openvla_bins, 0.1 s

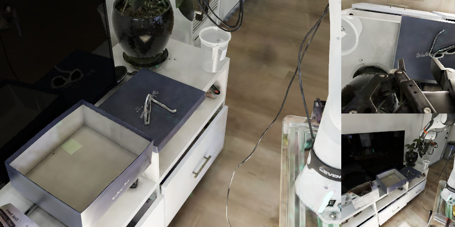R 96 -306 1301, -8 73 68, -40 60 -69, 43. Camera 1490, 0 -73 -68

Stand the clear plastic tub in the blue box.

131 126 137 128 131 128 110
